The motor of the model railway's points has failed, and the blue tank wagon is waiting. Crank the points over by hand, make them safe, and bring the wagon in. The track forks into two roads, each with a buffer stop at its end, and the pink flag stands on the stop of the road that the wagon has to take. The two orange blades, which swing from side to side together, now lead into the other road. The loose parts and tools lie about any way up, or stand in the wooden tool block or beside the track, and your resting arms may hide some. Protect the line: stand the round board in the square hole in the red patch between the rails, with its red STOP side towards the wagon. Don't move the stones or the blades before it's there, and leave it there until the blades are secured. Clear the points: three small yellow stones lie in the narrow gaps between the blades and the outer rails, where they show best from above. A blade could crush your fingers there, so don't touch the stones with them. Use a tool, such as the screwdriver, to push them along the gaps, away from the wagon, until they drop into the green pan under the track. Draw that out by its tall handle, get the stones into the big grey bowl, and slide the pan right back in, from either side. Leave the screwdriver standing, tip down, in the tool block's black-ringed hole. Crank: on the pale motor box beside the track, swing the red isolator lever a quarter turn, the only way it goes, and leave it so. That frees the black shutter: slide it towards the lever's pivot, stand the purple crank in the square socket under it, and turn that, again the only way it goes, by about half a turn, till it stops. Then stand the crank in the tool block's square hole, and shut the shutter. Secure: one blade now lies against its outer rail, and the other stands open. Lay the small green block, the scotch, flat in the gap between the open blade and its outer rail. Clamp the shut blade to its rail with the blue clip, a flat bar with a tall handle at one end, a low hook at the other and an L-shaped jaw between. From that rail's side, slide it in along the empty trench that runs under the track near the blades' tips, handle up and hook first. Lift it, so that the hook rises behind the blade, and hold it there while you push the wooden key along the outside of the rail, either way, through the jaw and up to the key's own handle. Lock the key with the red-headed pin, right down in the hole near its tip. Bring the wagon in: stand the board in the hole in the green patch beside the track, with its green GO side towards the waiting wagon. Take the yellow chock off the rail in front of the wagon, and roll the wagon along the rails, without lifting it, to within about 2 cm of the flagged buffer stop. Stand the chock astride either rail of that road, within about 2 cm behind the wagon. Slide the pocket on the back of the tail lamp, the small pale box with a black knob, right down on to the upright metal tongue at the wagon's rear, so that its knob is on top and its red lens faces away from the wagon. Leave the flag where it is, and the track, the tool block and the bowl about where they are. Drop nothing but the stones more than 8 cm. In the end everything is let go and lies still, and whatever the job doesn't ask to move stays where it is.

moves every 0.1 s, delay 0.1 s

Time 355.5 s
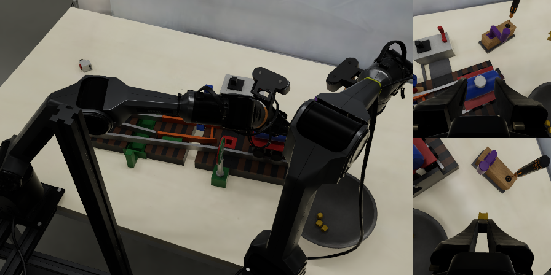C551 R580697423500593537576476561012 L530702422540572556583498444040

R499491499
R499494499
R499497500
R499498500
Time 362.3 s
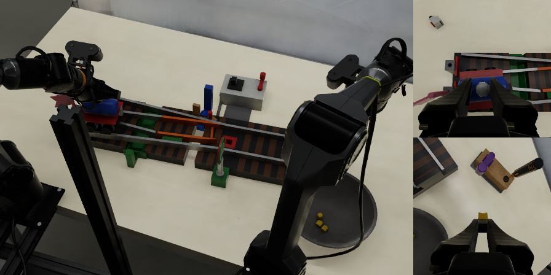C551 R580695423501593538576475560012 L428706445515582555597499476027

L499504496
L500504496
L500504496
L499503497
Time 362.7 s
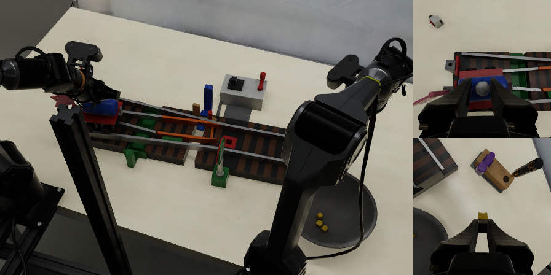C551 R580695423501593538576475560012 L428707445515583554597498476027

L499502498
hold
hold
hold
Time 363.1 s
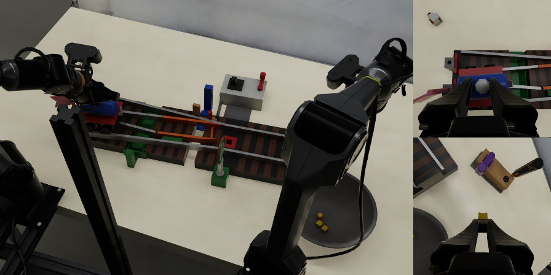C551 R580695423501593538576475560012 L428707444515583554597498476027

hold
L500500500500500500513
L500500500500500500513
L500500500500500500507
hold
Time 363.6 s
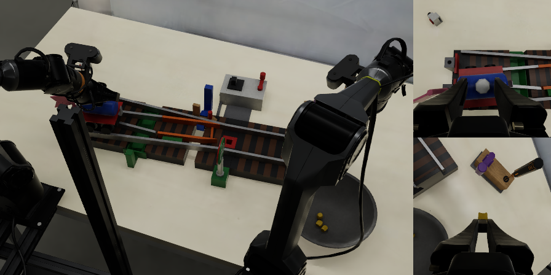C551 R580695423501593538576475560012 L428707444515583554597498476040

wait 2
R485502502499498501490 L500494497
R470504503498496502490 L499488494
R471504502498496502490 L499489495
R467507501498496502490 L500488495
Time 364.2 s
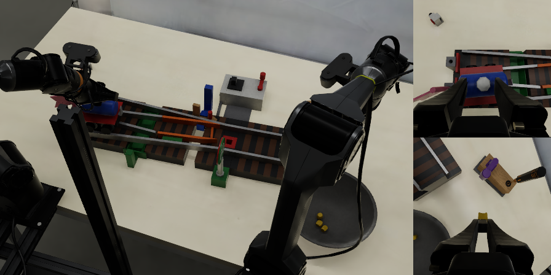C551 R575694424500593537574475563012 L427706443515583554597498476040

R464508501498496502490 L500487496
R459509501497495503490 L500485495
R471507502498497502490 L500488497
R471507502499497501490 L497488502499497501500
